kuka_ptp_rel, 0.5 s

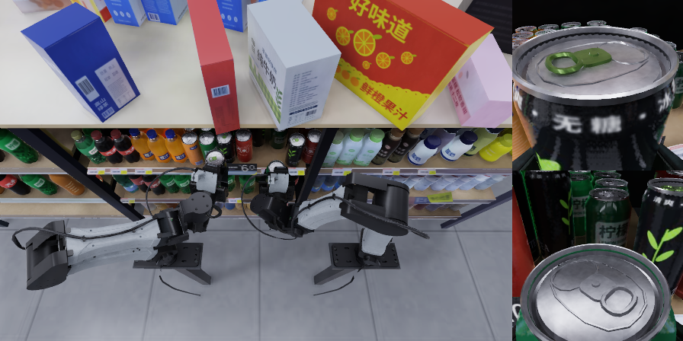R joints 74 103 36 29 71 34, 246 -34 92, 98 -1 -20, -1 -100 3, 65. L joints -66 43 10 19 -54 -10, 219 151 168, 97 -20 -15, -20 -98 -3, 57. Camera -162 27 869, 47 1 -88, 0 -100 0

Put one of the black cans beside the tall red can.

R: PTP_REL {A1 0.11, A2 0.31, A3 0.13, A4 0.24, A5 0.27, A6 0.15}
R: GRIP(51.4)
L: PTP_REL {A1 0.02, A2 0.02, A3 -0.01, A4 0.16, A5 0.17, A6 0.62}
L: GRIP(42.6)
